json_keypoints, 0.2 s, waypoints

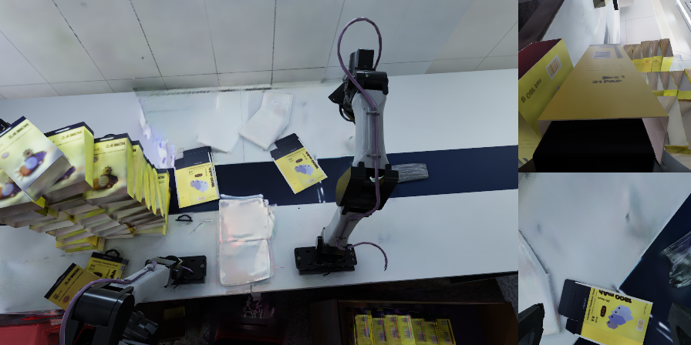R 399 -347 298, 41 -24 -88, -78 -59 -21, 81. L -99 441 106, 43 89 -14, 19 6 98, 44. Camera -145 -22 968, 46 -3 -89, -8 -100 -1
{"right": {"points": [349.9, -318.9, 403.9, 438.8, -317.5, 308.8, 359.7, -377.1, 287.9]}, "left": {"points": [-150.9, 334.1, 123.1, -93.1, 443.0, 137.5, -105.3, 439.1, 75.1]}}

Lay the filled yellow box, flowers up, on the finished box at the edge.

{"right": {"points": [349.9, -318.8, 404.0, 439.4, -317.1, 309.1, 359.5, -377.2, 287.7]}, "left": {"points": [-131.1, 326.2, 119.3, -77.0, 435.4, 132.8, -79.1, 431.2, 83.4]}}
